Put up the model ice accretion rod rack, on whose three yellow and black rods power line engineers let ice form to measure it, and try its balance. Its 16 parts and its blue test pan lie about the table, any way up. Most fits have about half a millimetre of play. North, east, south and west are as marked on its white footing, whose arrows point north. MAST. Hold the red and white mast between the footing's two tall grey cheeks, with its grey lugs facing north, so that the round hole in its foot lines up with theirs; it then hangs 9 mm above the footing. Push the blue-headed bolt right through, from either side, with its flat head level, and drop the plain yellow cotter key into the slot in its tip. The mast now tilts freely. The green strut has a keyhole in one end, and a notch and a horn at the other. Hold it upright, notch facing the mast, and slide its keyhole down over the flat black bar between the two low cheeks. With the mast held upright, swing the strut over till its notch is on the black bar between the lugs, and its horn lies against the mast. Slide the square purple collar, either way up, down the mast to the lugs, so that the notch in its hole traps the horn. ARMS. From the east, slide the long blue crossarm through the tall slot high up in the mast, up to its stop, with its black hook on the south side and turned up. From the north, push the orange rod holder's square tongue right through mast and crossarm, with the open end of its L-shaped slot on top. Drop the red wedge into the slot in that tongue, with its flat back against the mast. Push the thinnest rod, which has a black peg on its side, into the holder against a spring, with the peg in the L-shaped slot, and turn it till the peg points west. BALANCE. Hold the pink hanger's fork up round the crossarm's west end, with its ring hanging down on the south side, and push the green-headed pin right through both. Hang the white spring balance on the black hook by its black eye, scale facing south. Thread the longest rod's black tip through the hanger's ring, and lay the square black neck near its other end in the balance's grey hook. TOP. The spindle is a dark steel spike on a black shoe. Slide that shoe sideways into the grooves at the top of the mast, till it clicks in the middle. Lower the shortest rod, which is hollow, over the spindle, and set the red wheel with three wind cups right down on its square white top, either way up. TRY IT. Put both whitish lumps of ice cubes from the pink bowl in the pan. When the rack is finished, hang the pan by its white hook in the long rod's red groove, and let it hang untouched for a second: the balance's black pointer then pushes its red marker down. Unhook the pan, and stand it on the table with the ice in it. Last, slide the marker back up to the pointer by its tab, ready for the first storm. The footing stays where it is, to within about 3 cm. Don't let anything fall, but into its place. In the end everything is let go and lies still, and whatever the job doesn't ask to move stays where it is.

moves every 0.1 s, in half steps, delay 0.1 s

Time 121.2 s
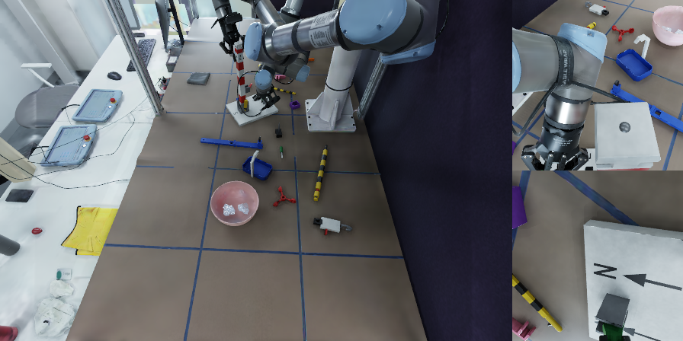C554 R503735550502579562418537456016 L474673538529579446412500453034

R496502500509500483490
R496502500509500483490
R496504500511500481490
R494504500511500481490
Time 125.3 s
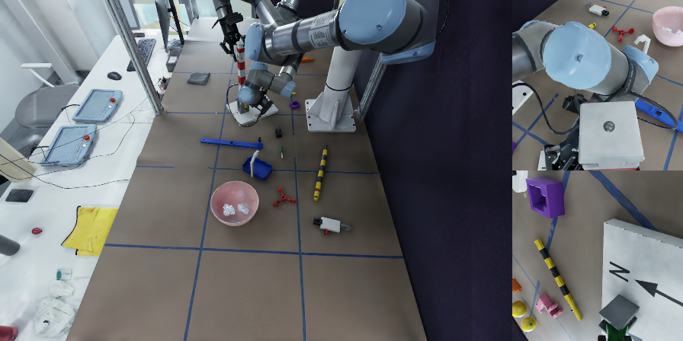C554 R502736549525563574435567465019 L474673539529579446412500453034

hold
hold
hold
hold
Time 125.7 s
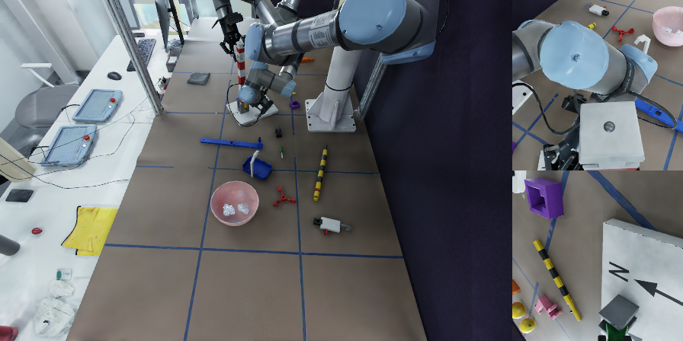C554 R502736549525564573434566465018 L474673539529579446412500453034

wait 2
R498502502502500498490
R496504500
R496504500502500496490
R500500500500500500490
hold
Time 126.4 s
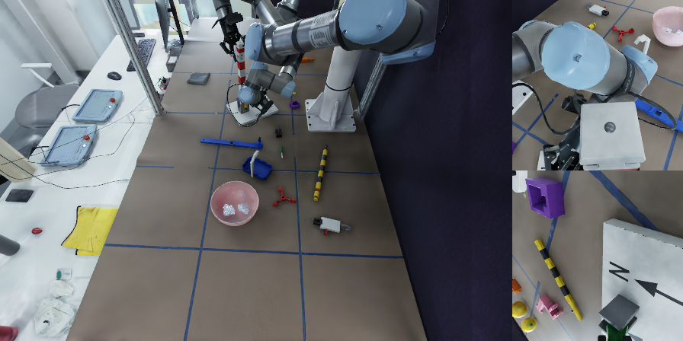C554 R502736550525563574435567465018 L474673539529579446412500453034

hold
hold
hold
hold
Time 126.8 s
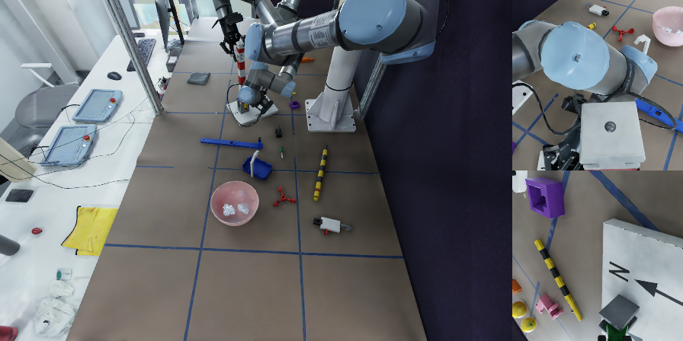C554 R502736550525563574434567465018 L474673539529579446412500453034

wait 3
R498502500
hold
R498504500
R498504498498498500490
R498504498
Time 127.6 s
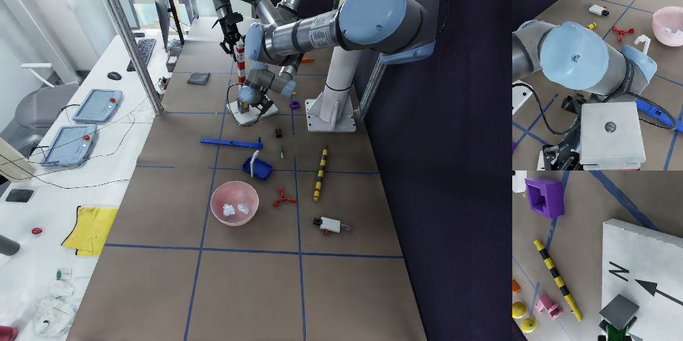C554 R502736550525563573434567465018 L474673538529579446412500453034

R496504498
R496504498496498502490
R498504498
R498504498
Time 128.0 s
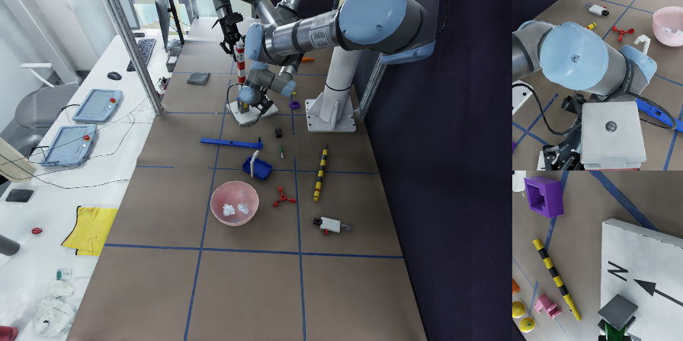C554 R502736550525564573434567464018 L474673538529579446412500453034

hold
hold
hold
hold
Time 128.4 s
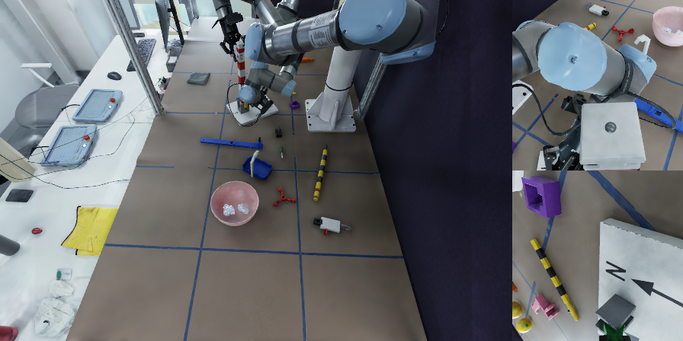C554 R501737549524564573434566463017 L474673538529579446412500453034

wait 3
R500502500
R500504500
hold
R500504500500500498490
R498502498500500496490
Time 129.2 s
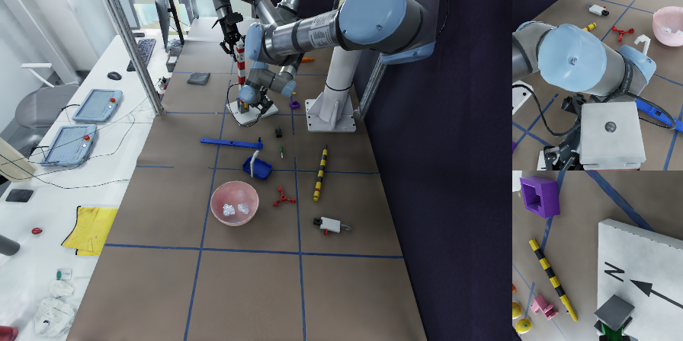C554 R501737549524565573434566463016 L474673538529579446412500453034

R498502498502500494490
R500500500500500500490
hold
hold
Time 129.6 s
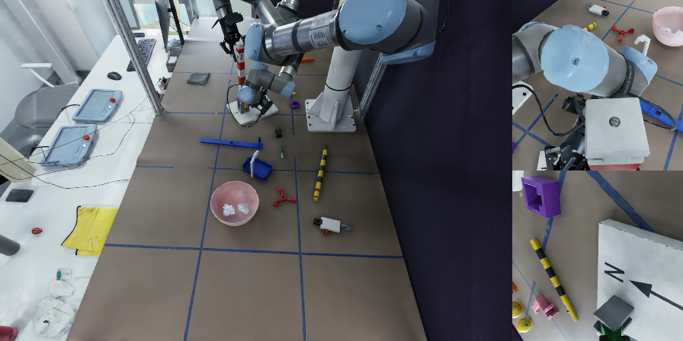C554 R501737549524564573435567463016 L474673538529579446412500453034

hold
hold
hold
hold
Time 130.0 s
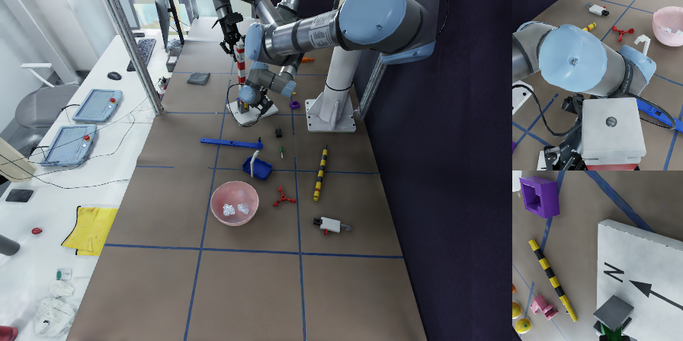C554 R501737549524565573434566463016 L474673538529579446412500453034

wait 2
R498500500502500496490
hold
R496500500502500494490
R496500500502500492490
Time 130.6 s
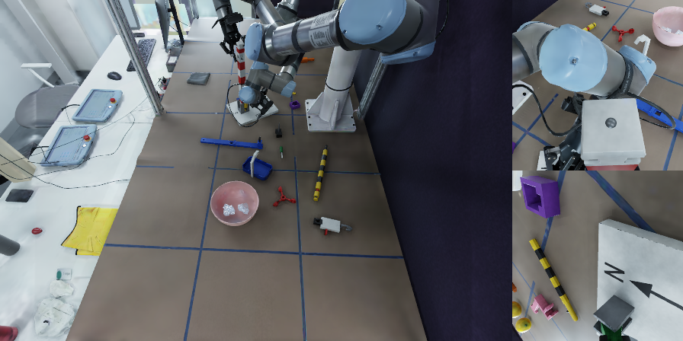C554 R501737549524564573435566463016 L474673538529579446412500453034

R496500500502500492490
R496500498502500494490
R496500498502500494490
hold
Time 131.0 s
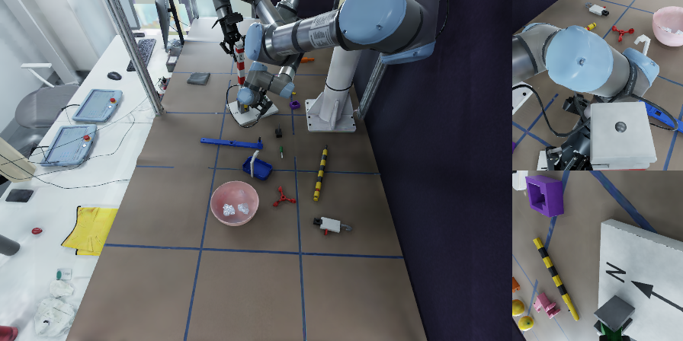C554 R501737549526563574437569464016 L474673538529579446412500453034

hold
hold
hold
hold
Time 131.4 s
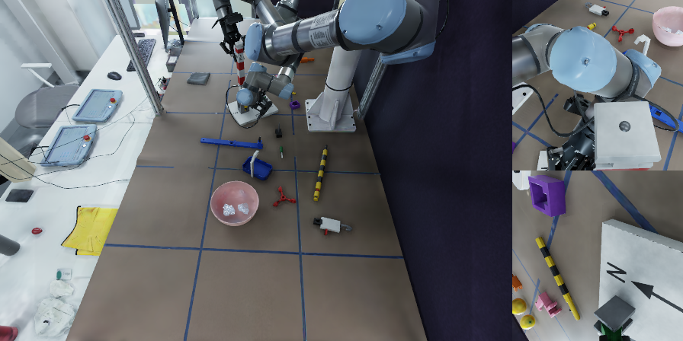C554 R501737549527562574438570464016 L474673538529579446412500453034

hold
R498500500500500500514
R498500500500500500513
R498500500500500500513
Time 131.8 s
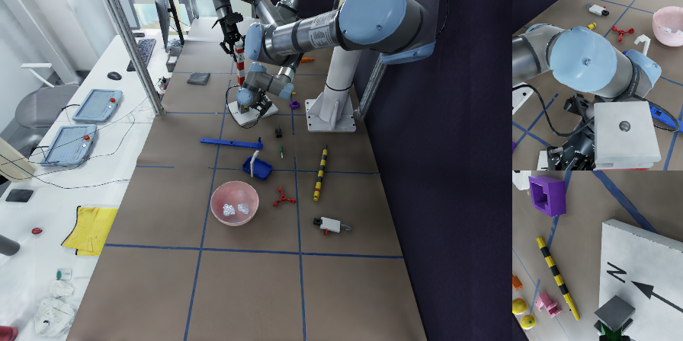C554 R501737549527562574438570464016 L474673538529579446412500453034

R498500500500500500513
R498500498500500500506
hold
hold
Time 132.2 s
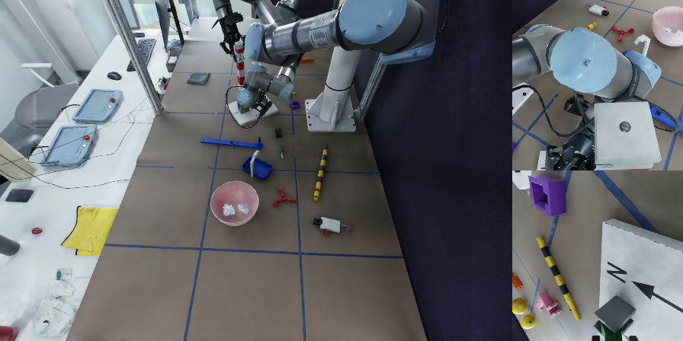C554 R501738550527561574439570464029 L474673538529579446412500453034

R498498496
hold
hold
hold
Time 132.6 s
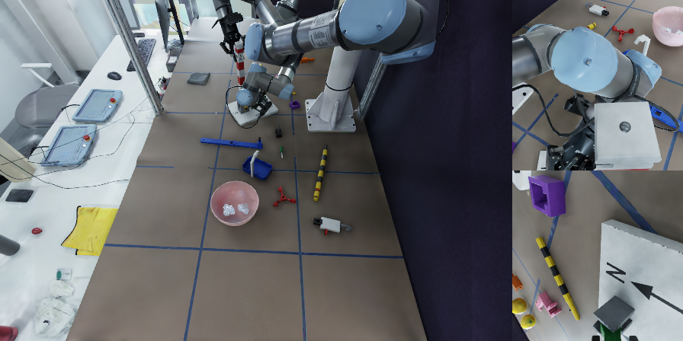C554 R501738549527561574439570464029 L474673539529579446412500453034

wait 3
R496492492
R493482480
R488468463502504502500
R487454445502508504500
R497456446507518510500
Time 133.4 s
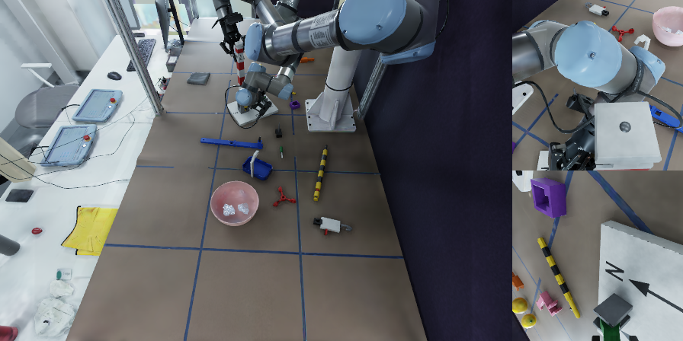C554 R500736547527561574438570465029 L474673539529579446412500453034

R507462452511528513500
R522476465513538519500
R535488478517546523500
R531494488513538519500
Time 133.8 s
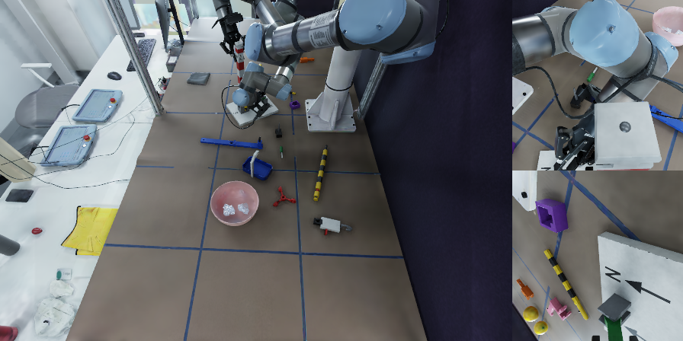C554 R501731541532560573432568474029 L474673539529579446412500453034

R536500494515540519500
R540502498515542519500
R534502500513536517500
R538502502513538517500
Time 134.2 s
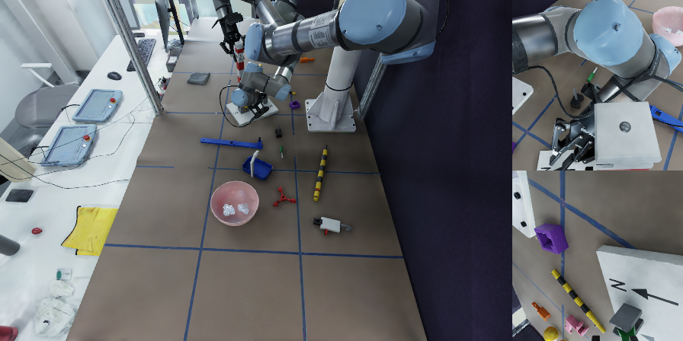C554 R505731540539559571423563490029 L474673539529579446412500453034

R540504506513538517500
R540506506513536517500
R544506508515536517500
R546506508515538519500
